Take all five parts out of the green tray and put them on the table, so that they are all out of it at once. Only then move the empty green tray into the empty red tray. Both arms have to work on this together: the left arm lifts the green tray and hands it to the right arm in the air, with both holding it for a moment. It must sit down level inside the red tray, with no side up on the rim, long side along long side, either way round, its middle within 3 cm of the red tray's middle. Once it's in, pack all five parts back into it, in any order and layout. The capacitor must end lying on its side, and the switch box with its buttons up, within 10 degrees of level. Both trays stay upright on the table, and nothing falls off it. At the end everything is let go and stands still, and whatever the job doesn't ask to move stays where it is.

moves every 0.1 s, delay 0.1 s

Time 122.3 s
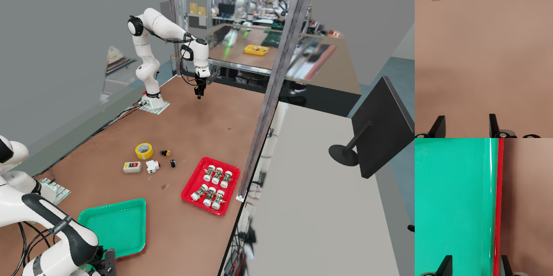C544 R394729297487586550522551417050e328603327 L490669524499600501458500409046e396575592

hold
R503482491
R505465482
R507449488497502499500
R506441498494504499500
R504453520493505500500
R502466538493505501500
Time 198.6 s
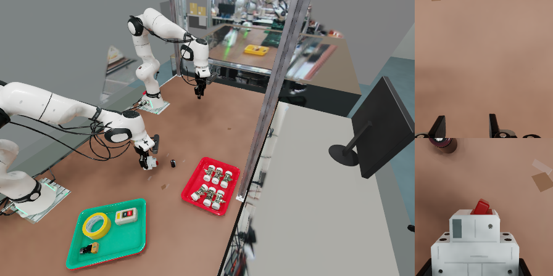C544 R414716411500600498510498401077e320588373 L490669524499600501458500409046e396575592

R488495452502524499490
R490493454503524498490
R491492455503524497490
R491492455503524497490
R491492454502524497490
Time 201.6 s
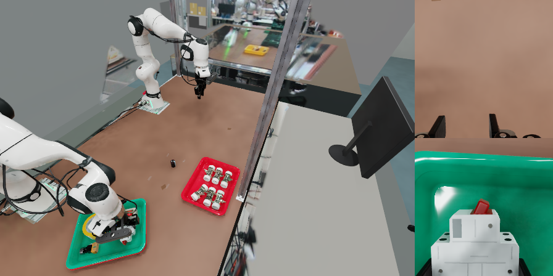C544 R408730325497600499404497472077e322589353 L490669524499600501458500409046e396575592

R504512500501505497490
R504513500501505497490
R504514500501505497490
R504514500501504497490
R504511500501504497490
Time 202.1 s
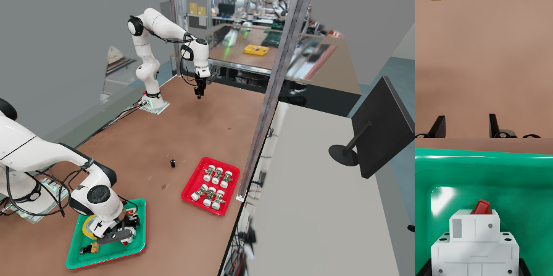C544 R408733325497600499404497473077e324590353 L490669524499600501458500409046e396575592

R504508500501504497490
R504505499502504497490
R504503499502504497490
R503502499501503497490
R501502499
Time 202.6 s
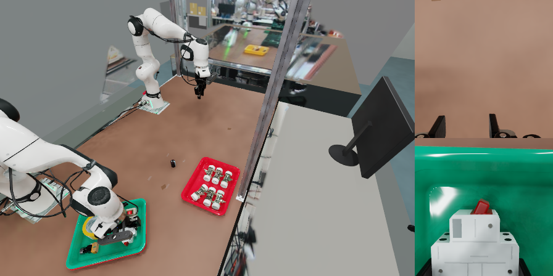C544 R409735325498600500403498475077e325591352 L490669524499600501458500409046e396575592

hold
R498501500
R497500501
R497499501500500500514
R498499501500500500512
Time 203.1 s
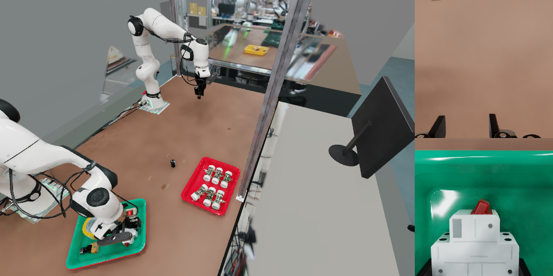C544 R409736324500600500403500476077e325591352 L490669524499600501458500409046e396575592

R499498501500500500512
R499498500500500500508
R498498501
R498498501
R498498501
R498498501
R498498501
R498498501
R498498501
R498499501
hold
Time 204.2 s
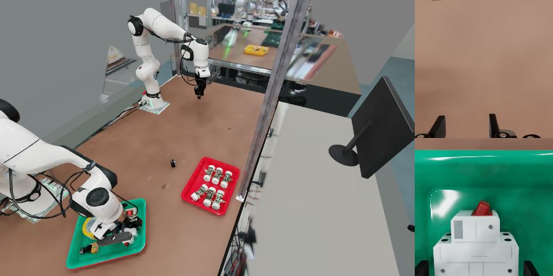C544 R409736324500600500403500476089e325591352 L490669524499600501458500409046e396575592

hold
hold
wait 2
R500480500
R500461500
R500442502496497500500
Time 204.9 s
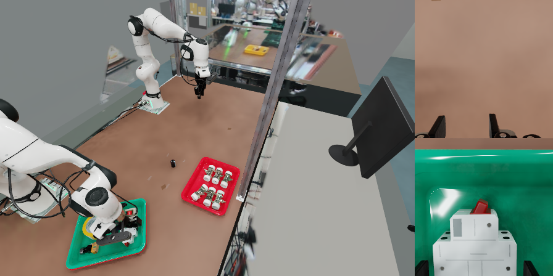C544 R409734325500600500403500476089e323590353 L490669524499600501458500409046e396575592

R500429503492495499500
R501440515488494498500
R500456527487494498500
R499474533487495498500
R501489537488496498495
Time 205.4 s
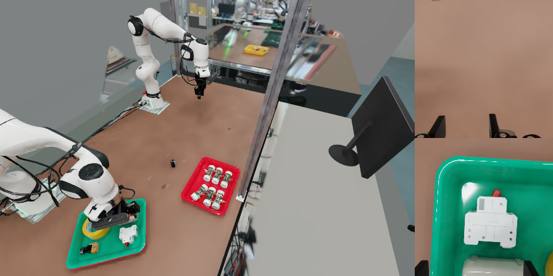C544 R411713331504600492405501469089e311582357 L490669524499600501458500409046e396575592

R504497537488496498495
R507500535489496497495
R510501537489496496500
R512500538490496495500
R512499538490496495500
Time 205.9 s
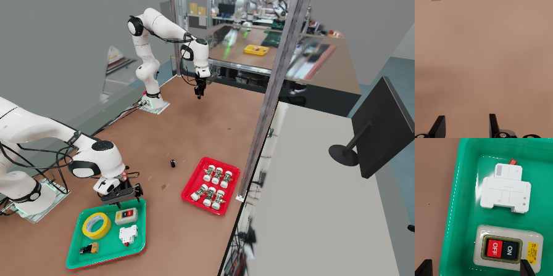C544 R411711348506598480407498463084e308580362 L490669524499600501458500409046e396575592

R513499539490495494500
R514499539490495494500
R514500539490496494500
R514501540490496495496
R515502540490496495500
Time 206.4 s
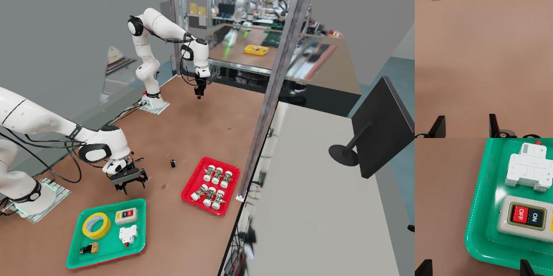C544 R413710365514595471410500457084e308580367 L490669524499600501458500409046e396575592

R517503538489496495500
R520503539489496495500
R523504540489496495500
R525506540489496495500
R526507541489496495500
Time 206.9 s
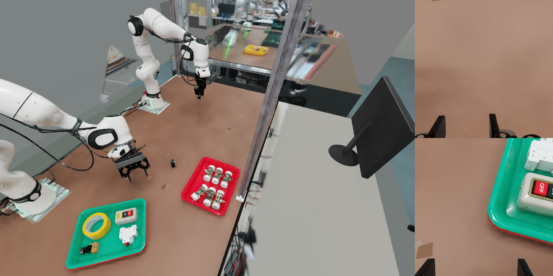C544 R414709382521591463413500451080e308581372 L490669524499600501458500409046e396575592

R527507542488496494500
R527507542489496494500
R527507544489496493495
R527507545489496493495
R527507543489497493495
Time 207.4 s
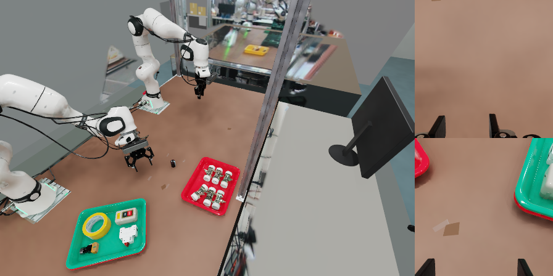C544 R416709397527586457416499446080e312584379 L490669524499600501458500409046e396575592

R527507545490496492500
R528507546490496492500
R528507545490496492500
R527507546490496492500
R528507548490496491500
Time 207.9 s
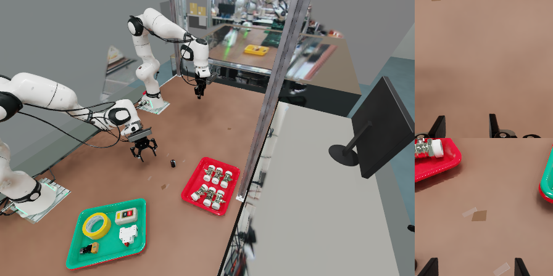C544 R420708415536579450420498440075e316589388 L490669524499600501458500409046e396575592

R527507547490496491500
R528508549490496490495
R528509550490496490495
R528510548491496490495
R531521539490495489500
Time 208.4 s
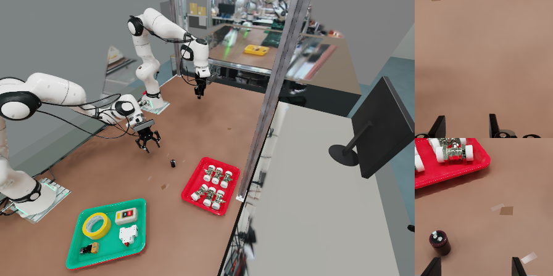C544 R423708432545571445424498435070e319596398 L490669524499600501458500409046e396575592

R532528529490495489500
R532533520491495489500
R531532514492496490500
R527523510494498491500
R524519506495498492500
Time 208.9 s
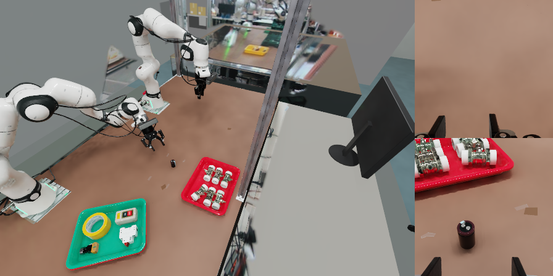C544 R428715441554562443429497430070e323606407 L490669524499600501458500409046e396575592

R521515503496498492500
R519514501496498493500
R518514501496499493500
R518515501497499493500
R518516502497498493500
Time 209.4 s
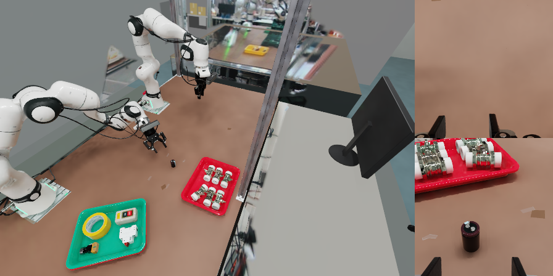C544 R430719441556558442430497429070e324609409 L490669524499600501458500409046e396575592

R518517502497498493500
R517515503497498494500
R516513504498498495500
R515510505499498495500
R514508506499498495500
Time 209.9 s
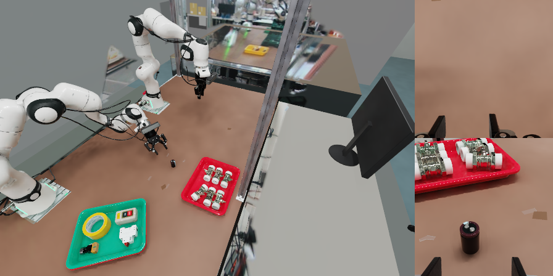C544 R432721440558556441430497429070e325612410 L490669524499600501458500409046e396575592

R514508506499498495500
R514508506499498495500
R512509505499499496500
R508508504
R505505503
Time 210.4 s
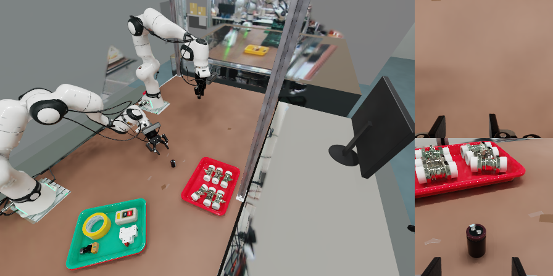C544 R434723441560553441431499428070e326614412 L490669524499600501458500409046e396575592

R502501502
R501498500
R499496499
R498497498
R497498498
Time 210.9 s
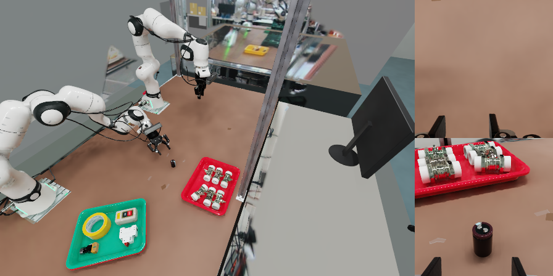C544 R436724442561553441431499428070e327616413 L490669524499600501458500409046e396575592

R497498498
R497498498
R497498498
R497498498
R497498498
R507505489
R517512481
R521516478
R524521478
R523524481
R521524486
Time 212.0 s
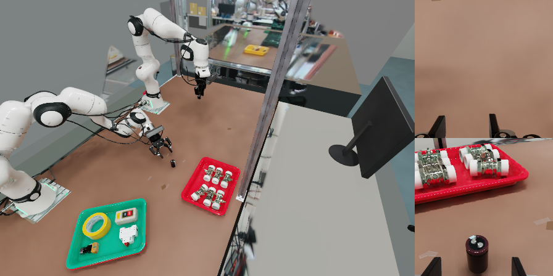C544 R440725436561552440430499429070e328617411 L490669524499600501458500409046e396575592

R518522490
R516519494
R515517497
R514515498
R514515499
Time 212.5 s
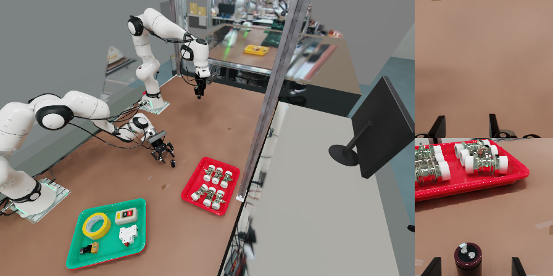C544 R444730429560552440430498428070e331619410 L490669524499600501458500409046e396575592

R514515498
R514515498
R514514499
R512513501
R511511503
